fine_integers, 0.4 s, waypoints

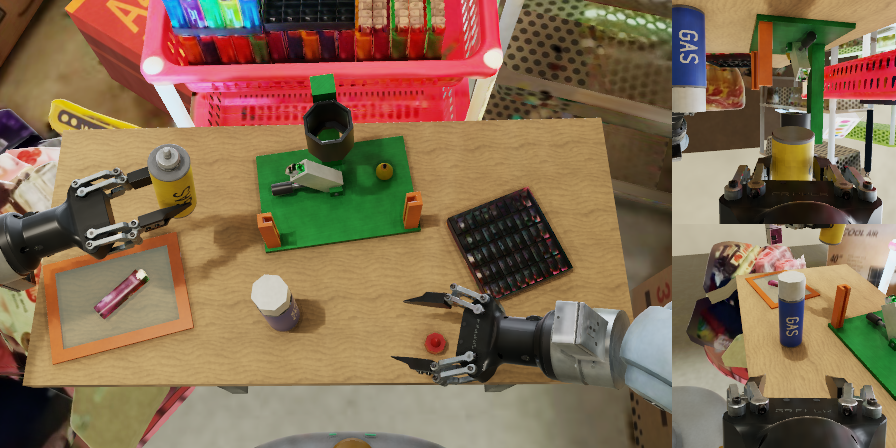R 276 -77 603, 20 80 -56, 97 -24 -1, 67. L 423 179 699, 33 -94 -1, 94 33 1, 44. Camera 136 -29 1364, 34 4 -94, -1 -100 -4
27605,-7718,60349,-18637,-14487,-9759,6675,42252,17946,69883,9630,13541,-9476,4383

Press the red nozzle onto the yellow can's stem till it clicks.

25619,-15972,56025,-19495,-13752,-10163,6773,42262,17952,69901,9628,13556,-9474,0
